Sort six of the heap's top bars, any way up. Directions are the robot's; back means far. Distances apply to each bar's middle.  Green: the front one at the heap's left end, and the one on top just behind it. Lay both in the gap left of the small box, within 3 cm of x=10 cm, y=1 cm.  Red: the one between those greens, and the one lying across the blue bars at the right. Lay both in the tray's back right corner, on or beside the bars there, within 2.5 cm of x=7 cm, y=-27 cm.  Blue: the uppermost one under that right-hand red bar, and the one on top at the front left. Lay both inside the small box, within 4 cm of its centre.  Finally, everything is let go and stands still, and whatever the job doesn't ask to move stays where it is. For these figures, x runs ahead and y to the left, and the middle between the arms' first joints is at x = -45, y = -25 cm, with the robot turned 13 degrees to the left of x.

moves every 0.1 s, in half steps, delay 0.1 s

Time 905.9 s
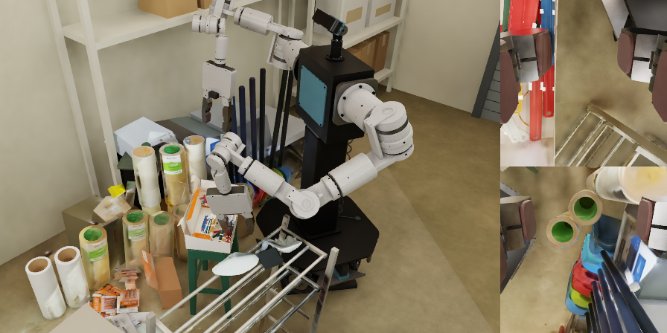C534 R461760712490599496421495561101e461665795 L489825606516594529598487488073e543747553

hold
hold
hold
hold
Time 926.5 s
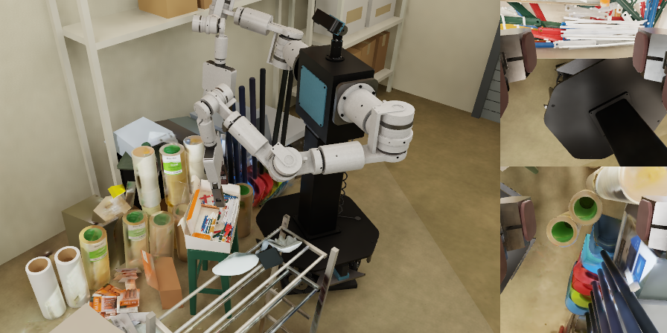C534 R461760712490599496421495561101e461665795 L471788620508597523509477597102e525717561

L508532527499500516500e520542467
L518530529499500516500e520538468
L523526525499500512500e517530474
L518516514501502506500e510518484
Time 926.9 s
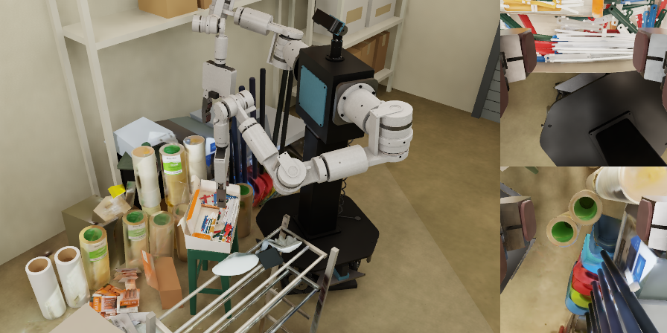C534 R461760712490599496421495561101e461665795 L472793625497598522511479597102e529725555

L507508506e504506494
hold
hold
hold
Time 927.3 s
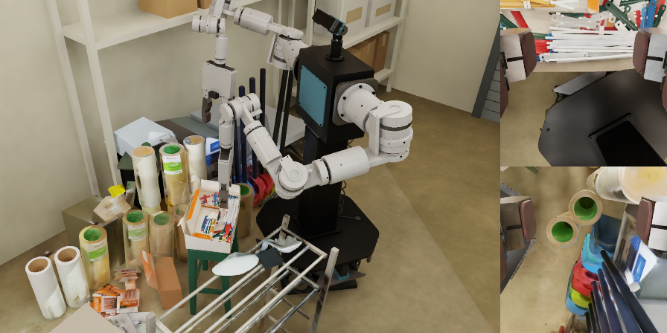C534 R461760712490599496421495561101e461665795 L474795627495597522512479597102e531728553

hold
L504524498e510520498
L514580491506500499500e538566487
L529622486510502498500e565600478
L534608484507500497500e559584484
L521552492e530540493
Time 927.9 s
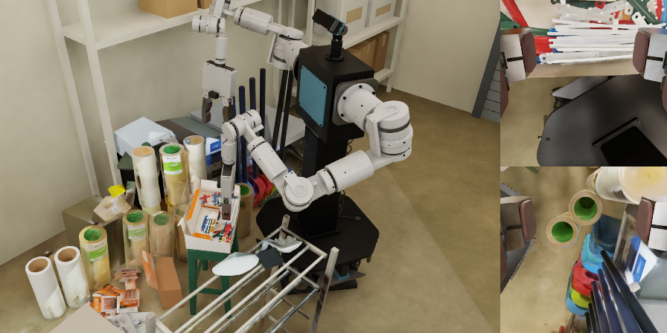C534 R461760712490599496421495561101e461665795 L477812625496597526512475596102e537739550

L506510499
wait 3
L500504500
L502508499
L502510499
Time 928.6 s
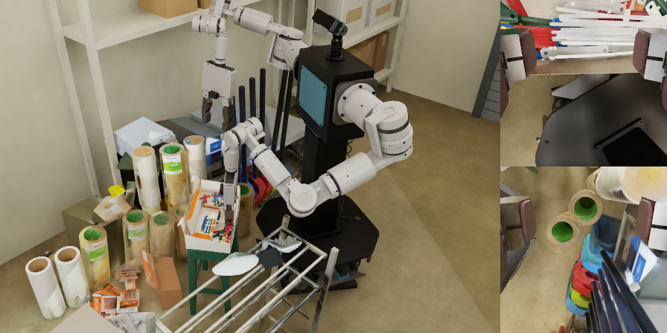C534 R461760712490599496421495561101e461665795 L479816624496596527512474596102e541744549

L503510501
L503508501
L502506499
L502506499
